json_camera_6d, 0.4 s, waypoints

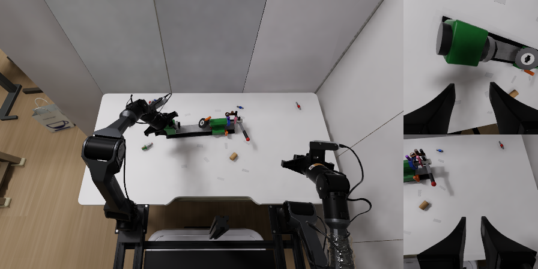R 345 83 809, 2 -21 98, 100 5 -1, 19. L -143 -21 1013, 40 33 85, 83 -52 -19, 45. Camera 1012, 0 -46 -89
{"right": {"position": [0.345, 0.083, 0.809], "rotation": [0.051, -0.976, -0.214, 0.999, 0.054, -0.006], "gripper": 0.019}, "left": {"position": [-0.143, -0.021, 1.013], "rotation": [-0.377, -0.787, 0.489, 0.833, -0.519, -0.193], "gripper": 0.045}}

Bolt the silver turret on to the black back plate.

{"right": {"position": [0.345, 0.083, 0.809], "rotation": [0.052, -0.975, -0.214, 0.998, 0.054, -0.006], "gripper": 0.019}, "left": {"position": [-0.196, -0.001, 1.011], "rotation": [-0.806, -0.392, 0.444, 0.490, -0.863, 0.127], "gripper": 0.048}}
